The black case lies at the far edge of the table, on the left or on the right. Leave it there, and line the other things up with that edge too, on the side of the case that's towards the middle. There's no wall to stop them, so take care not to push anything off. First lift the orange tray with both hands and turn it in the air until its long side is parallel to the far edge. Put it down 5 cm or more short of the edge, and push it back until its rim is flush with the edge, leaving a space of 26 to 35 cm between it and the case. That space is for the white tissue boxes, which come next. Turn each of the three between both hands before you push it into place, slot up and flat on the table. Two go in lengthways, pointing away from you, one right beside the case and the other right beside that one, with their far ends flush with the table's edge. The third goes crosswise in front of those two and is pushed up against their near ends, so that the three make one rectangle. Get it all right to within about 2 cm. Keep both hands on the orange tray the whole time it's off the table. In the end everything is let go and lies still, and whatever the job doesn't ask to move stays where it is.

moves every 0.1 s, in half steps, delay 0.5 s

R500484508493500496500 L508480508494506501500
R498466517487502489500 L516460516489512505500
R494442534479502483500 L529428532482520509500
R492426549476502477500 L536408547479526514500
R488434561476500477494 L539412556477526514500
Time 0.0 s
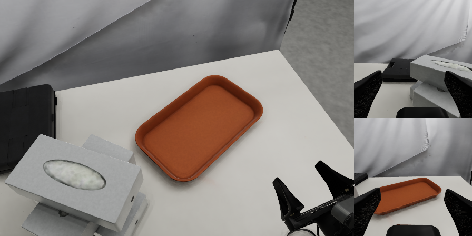C554 R559625312460504592591510539100 L424622270474497597597499526100

R487446565478498479494 L537424559479524514500
R487456563481498480500 L535440559479522514500
R488462567482496484489 L540450562479520516485
R484466570483494488490 L544456567479520516485
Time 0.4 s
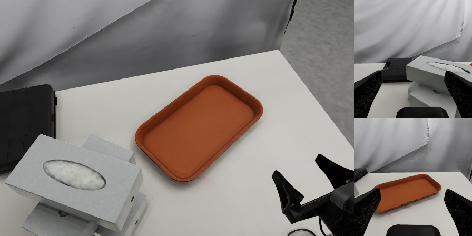C554 R557619316461518590592509538100 L427613274482505598598504517100

R485470572483492488495 L544460567481518513492
R484478574483492490490 L547470571481516513488
R484484576483492490490 L549478572481516513489
R484488574485492491494 L551484572481516513494
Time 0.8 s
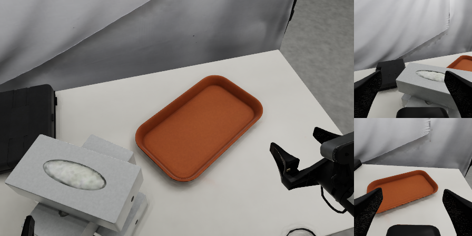C554 R555611326463534587593504538089 L433602283494517598599513504093

R486492576486492493490 L554492569483516515490
R486498578486492493491 L561500569483518515490
R488500577488492493495 L560504565484518516494
R490508577488492495491 L561512563482516517490
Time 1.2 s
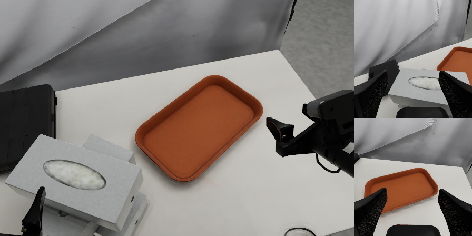C554 R553609336462544582591503541078 L439598293502526596598520493078

R492508576489492497491 L565518560482516517491
R492510574489492497495 L564524558482514517495
R492516574489490497492 L565526552485514516491
R494520574489490497492 L568530549486514518491
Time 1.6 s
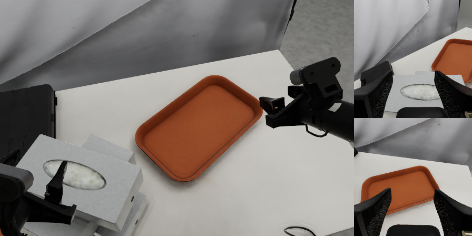C554 R550610350461555574589503545066 L448597306508538592594527481066

R495522569491490498500 L567534545486514518495
R497526569491490498492 L566540543485512516491
R497528569492490500492 L567544539485512516492
R498530566492490500500 L566544535487512516500
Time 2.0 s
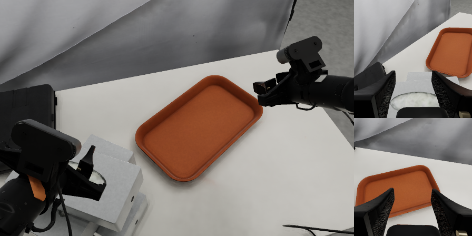C554 R548613362459561568587505549054 L458602316511550586589533469053

R500534564492490500492 L565546531488512517492
R500536564494490501492 L567550529488512517492
R501536562494490501500 L564550525488510517500
R502540559494490501493 L565554521488510517494
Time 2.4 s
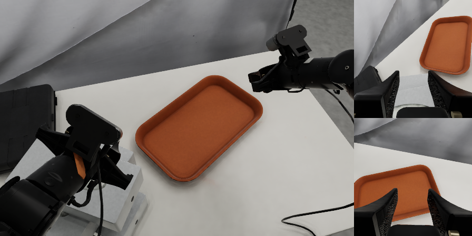C554 R547618372456565562585507552044 L467609322512557581584538461043

R502544557494490501494 L565558519488510517494
R503542555495490503500 L562556516490510517500
R505546552495490503500 L561560512490510519500
R506548550495488505500 L562562507490510519500
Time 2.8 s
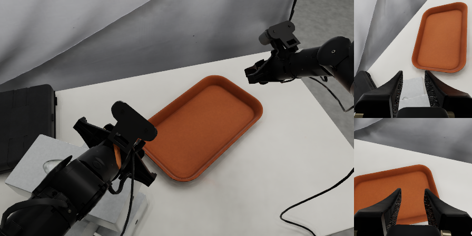C554 R546625382453568556582511556035 L477618327511565575576543452034

R506548548495488505500 L559560506490510519500
R505552546497488505500 L558564502490510519500
R507554544497490505500 L558566500492510518500
R506552540497490505500 L555564499492510518500
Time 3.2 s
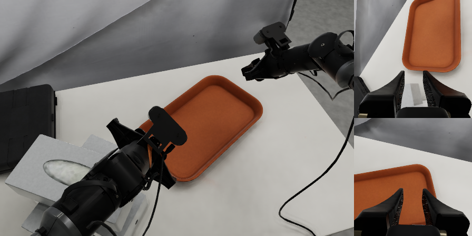C554 R547635393449571550579515560029 L488629329508572569567547443029

R507550535497490505500 L552562495492510518500
R507544529499490504500 L546556495494508516500
R506538523499492504500 L540548494496508516500
R505528521501492504500 L533540494497506513500
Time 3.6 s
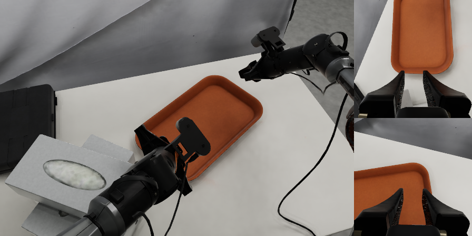C554 R547644399446571545576519563029 L496639330505576564559550437029

R504514516501494504500 L526524496498504509500
R503508512501496504500 L522520497500504506500
R502506510 L518516498500502506500
R502506510503496503500 L518516498500502506500
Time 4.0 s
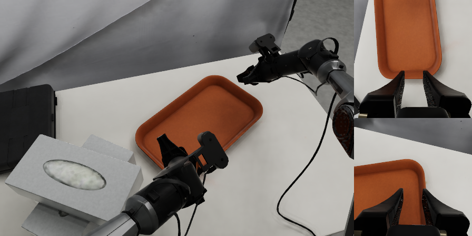C554 R548655405442571540572522565029 L504652329500580560549552430029

R504506509503496503500 L517514496
R504504509 L517514496499502504500
R504504509501496504500 L516512496
R504504509 L516512498501502504500
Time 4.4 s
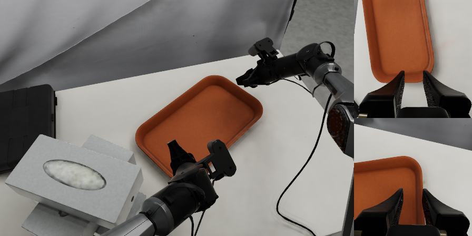C554 R548659406441571538571524566029 L506656328498581559545553428029

R504502507 L514510499
R503496505 L512504499
R503492503 L510500500
R503488503 L508498500
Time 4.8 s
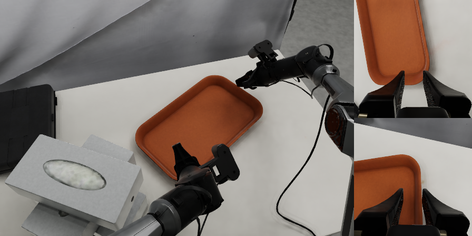C554 R549662407440570538570524567029 L508659327496581558543554427029

R503490503 L508498500
R503490503 L508498500
R503492503 L506498499
R500494502
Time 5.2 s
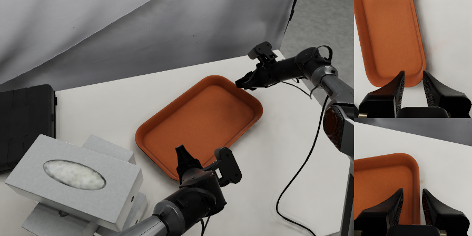C554 R549664408439570537570525567029 L509660327496581558541554427029

hold
hold
hold
hold
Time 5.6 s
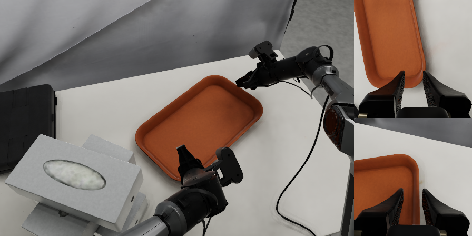C554 R549663408438569537569525568029 L510660327496581558542555427029

R500518500 L500518500498502500500
R500536498 L502536500
R493558504 L501558506
R485574506 L501574512
R489558507 L500560508
R485546508 L497548513
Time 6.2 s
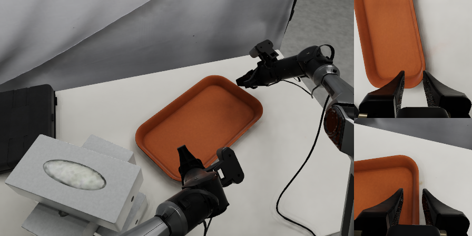C554 R549662408438569537569525568029 L510660327496581559542555427029

R478536510 L496538517
R479524507500500498471 L496526516500500500471
R487512507501500498471 L497516513500500500471
R493502506502500500485 L498506509500500498485
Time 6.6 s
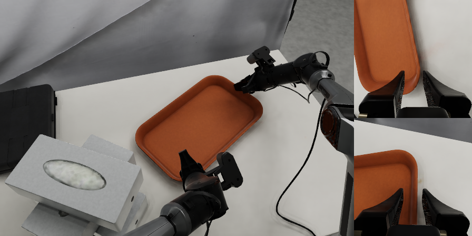C554 R548670409437569537568525569029 L511668328495581558541555427029

R501506506503498495489 L497510503498498499492
R501506504505498495489 L499510502498500499492
R501504504505498495489 L499510502500500498492
R503504503505498495490 L500508502
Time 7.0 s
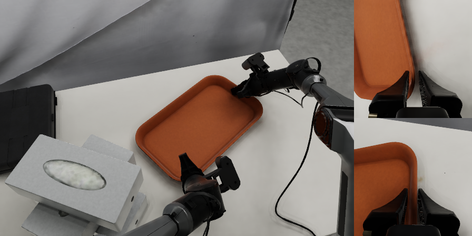C554 R545675409437569536568528567012 L510673330495581558540555427008

R503504503505498495490 L500508502
R503504503505498495490 L500508500
R503504503505498495490 L500508500
R500490502505498495490 L500492500
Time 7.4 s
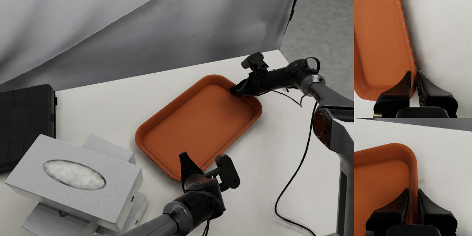C554 R545675410436568536569529567011 L510673330495581558540555427009

R500474502503498495490 L500478500
R500454502 L500458500
R500438500 L498440500
R500442500 L498444499
R500452498 L498448499
R498460499 L494452500
R498464500 L492454500503502505492
R498464500 L492454500503502505492
R498464500 L492454500503502505492
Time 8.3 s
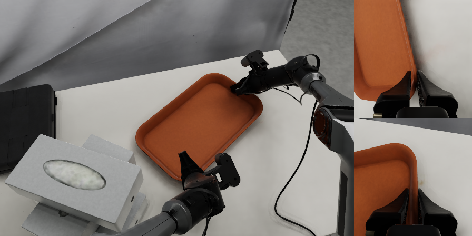C554 R546672410439571536569526567011 L511672330497582557542552426008

R498470500 L492462502503502505492
R500482500 L496474501
R502496500 L498486500
R504504499 L498494500
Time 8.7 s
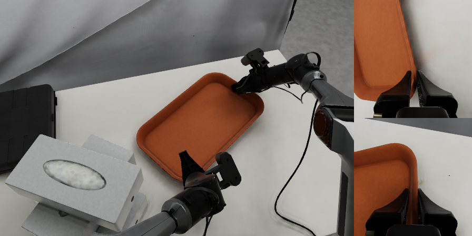C554 R546671410439571535569526567011 L511671330497582556543552426008

R504506499
R504506499
R502506500
R502506500
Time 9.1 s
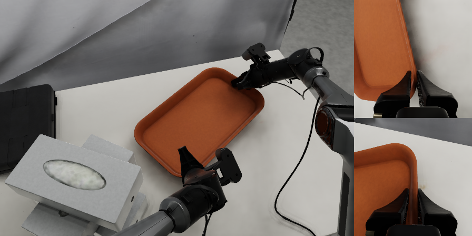C554 R545666410438569536569527568011 L510667330496582557542553427008

R502506500
R500506500
R500504500
R500504500
R517504502502506500490 L499500511500506500492
R533504506502512500490 L500500523500512500492
R560504508502522500490 L500498541500524502492
R581500513502530500490 L502498557502532500492
R597496515503536497490 L506500573503538497492
R603498515503538495490 L508502581503540497492
R575500510503528495490 L508502558503528497492
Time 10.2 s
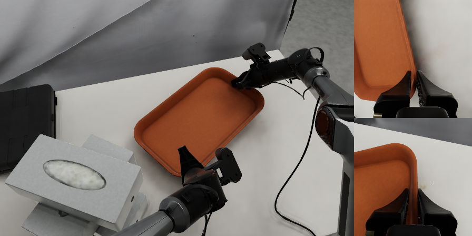C554 R545667410437569536569527567011 L510666330496582557540554426008

R572500509503528495490 L509502562503528497492
R580500507503530495490 L509502570503532497492
R590504506503536495490 L511504584503538497492
R584504506503534495490 L511506584503536495492
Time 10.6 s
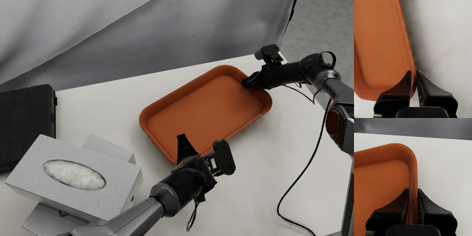C554 R558667411444569547580529553011 L509665340505582557525554420008

R567504504503528495490 L511508567503528495492
R548514502503520495490 L511516551503522495492
R536518503503514495490 L510522539503516495492
R532520502503510495490 L510524532505512495492
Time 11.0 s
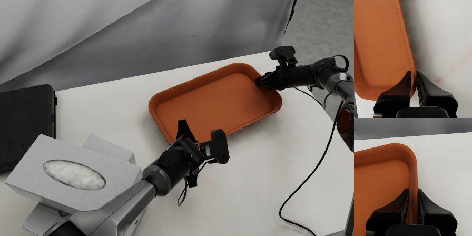C554 R567668412451569553586529542011 L509666348512583555514553417008

R528520503503508495490 L511522528503510497492
R521518503503506495490 L511520520503508497492
R516520500501504496490 L510520514503506497492
R510522500 L506522509
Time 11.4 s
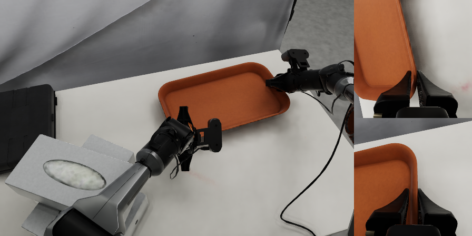C554 R576670413460569560591529528011 L509668358520583552502553415008

R511522501 L507524511503504495492
R511522501 L509526510503504495492
R511520501 L509524510503502495492
R511516501 L508518508503502495492
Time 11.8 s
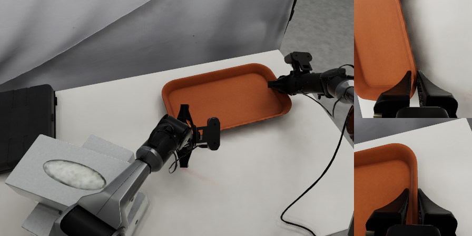C554 R579672413462569562593528525011 L510671361523583552499553415008

R510514500 L510516506503502495492
R512514499 L508516506503502495492
R512514499 L510516506503502495492
R512512499 L510514506503502495492
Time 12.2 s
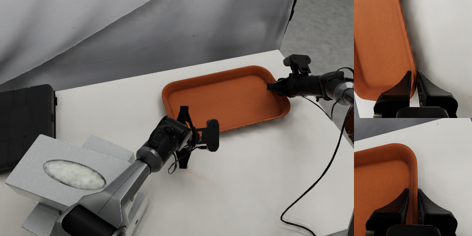C554 R579674413462569562593529525011 L509673361523583551498553415008

R512514499 L508514506
R510512498 L508514506
R510512498 L507512504
R508512498 L507512502
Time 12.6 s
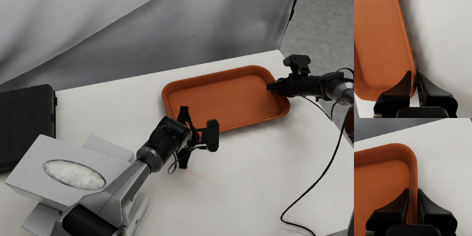C554 R579674413462569562592529525011 L509673361523583551498553415008

R506510499 L504510501
R503508497 L504510501
R503508497 L504510499
R501508498 L504510499
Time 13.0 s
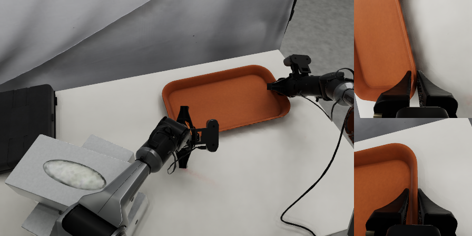C554 R579674413462568563593528525011 L509673362524582552497554416008

R501506498 L502510500
R500506498 L500508500
R500504498 L500508498
R500504498 L500508498
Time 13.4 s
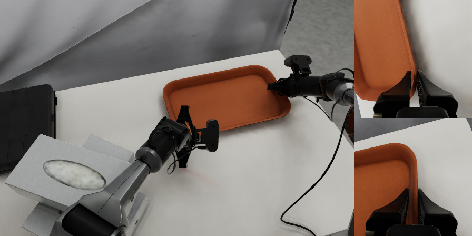C554 R580675413463569563593528524012 L510673362524581553497555417008

R500504498 L500506498
R500504498 L500506498
L500506498
L500506498
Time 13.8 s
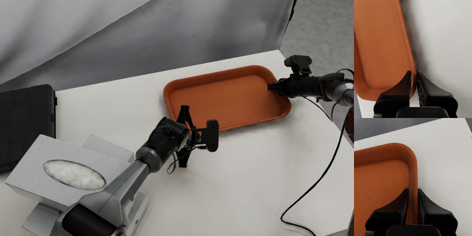C554 R580675413464569563593527524012 L510673362525581553497556417009

L500506498
L500506498
L500506498
L500504498
L500504498
L500504498
L500504498
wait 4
R498502499500500500517 L500504498500498500520
R498500499500500500517 L500504498500498500520
R498500499497504505513 L498502499498500500515
R490490502493516522500 L496482499
R490486502494520526500 L495484497501504506500
R490486502494518524500 L497486497501504504500
R492488502495516522500 L497486497
R492490502494514518500 L498488499
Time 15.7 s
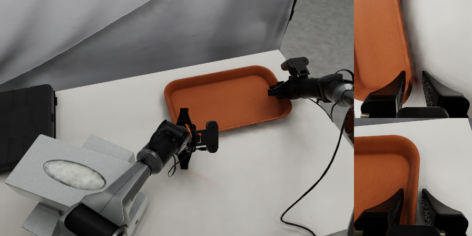C554 R581677413467571562593515533027 L510676363525581553501555416026

R494490501497510513500 L498488500
R495470497498504509500 L494456493
R498450492 L492424485
R498426492 L490414484500488490500
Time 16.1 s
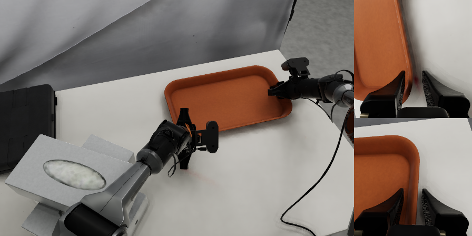C554 R582677413466571562594518530027 L510676362525581553499555416027

R501402498 L492418485500478477500
R494412475491498490500 L490432484499468469500
R486424452478498485500 L487440483498464466500
R475448434477498483511 L488442486500466465500
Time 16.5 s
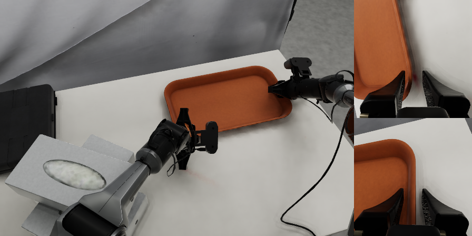C554 R581676413465570562594526524027 L509674361524582552498554416027

R461470425479498483511 L485442491500468467500
R456486424485496483506 L488446493503472470500
R455494427490498484511 L486448493501472473500
R458494432494498485510 L485448491503472472500
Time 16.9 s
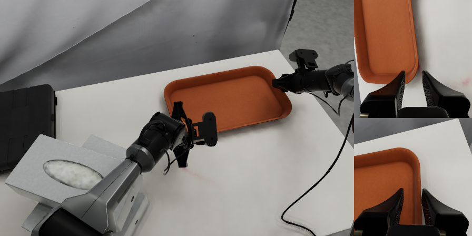C554 R581666409465573559594527522027 L507662357525582552511551415027

R460494438497498486505 L483448490503474472500
R460496440499498486511 L481446488503474470500
R458498440500498485511 L479446489503472470500
R457500443502496485505 L479448489501472473500
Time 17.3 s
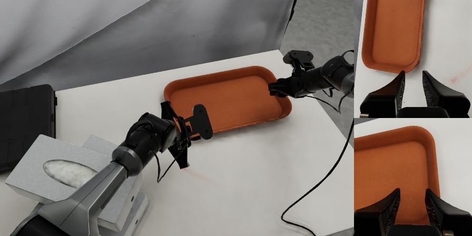C554 R575664394471584545595523519043 L503654352527579555533546418027

R453502446505496486511 L478448487501472473506
R451504446505496486511 L476448485503474472506
R450506449505496488506 L476448485503474472500
R447510453505494488512 L474448486503472472500
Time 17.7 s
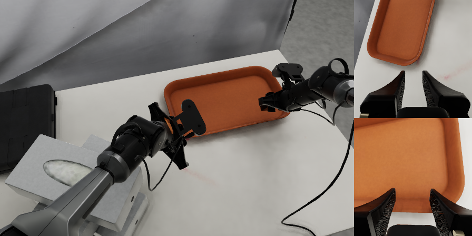C554 R568666381476589540597518518058 L499648349528577557549540423027

R442514459507492486511 L471448484503472472500
R444516465507492486506 L473450484503474472500
R445520493509490487500 L466446480502470468507
R447524517512488489500 L459440475502466467507
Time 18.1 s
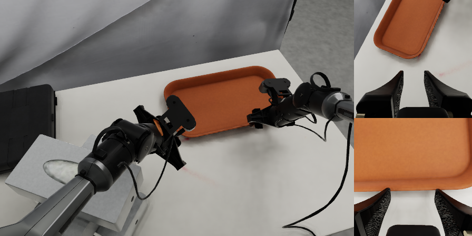C554 R561669371480591537597513519069 L495642345528576559562533429032

R461514533511490493500 L451438469501462463507
R472500538511492495500 L451436467501460463500
R482488542510496500500 L451438467501460463505
R483488539508496500500 L449440468501462463500
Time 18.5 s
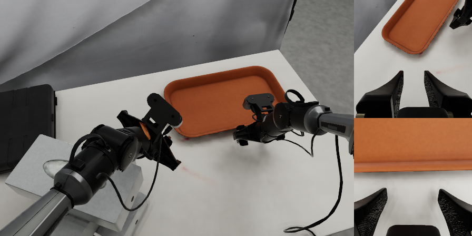C554 R553674362486593534597506522080 L490636340528573562575525438034

R483488539508496500500 L446446466501462465505
R484488537506496499500 L446450464500462465500
R484488535506496499500 L448452464500462465505
R484488535504496499500 L448456464500462465500
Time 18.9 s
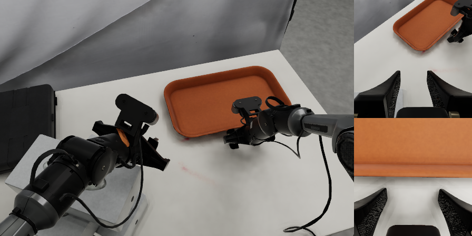C554 R548678363489593535597502525080 L482628333526570566588510454042

R484488535506496499500 L447462462498462466505
R484488537506496500500 L447464462497462464500
R484486537506496500500 L448468464497462464505
R484486537506496500500 L450470465498462466500
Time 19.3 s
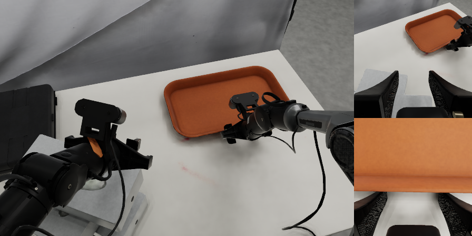C554 R547678368489592537597502525080 L473620326524567570596494473048

R484486537506496500500 L452476467498462466505
R484486537506496500500 L452480467498462466500
R484486537506496500500 L453484468498462466505
R485486539506496500500 L455488470498462466500
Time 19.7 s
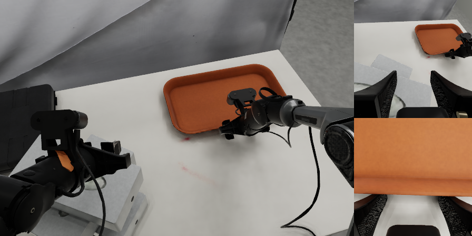C554 R546678372490593536597501525080 L462613318520564574597474497055

R485486539506496500500 L460492473498462466505
R485486539507496502500 L461496477498464466500
R484486537507496502500 L464500480498464468500
R484486537506496500500 L467504482498464468500
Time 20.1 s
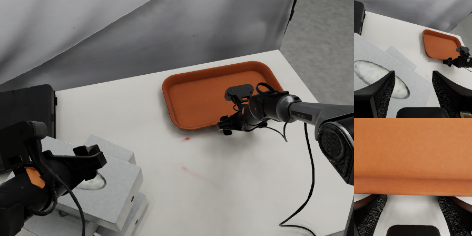C554 R545678375490593536597501525080 L455611312515563576591460515060

R484486537506498500500 L473510482498462466500
R484486537506498500500 L474516486498462468500
R488486534506498500500 L477520491499464469500
R489486532506498500500 L479518499502468475500
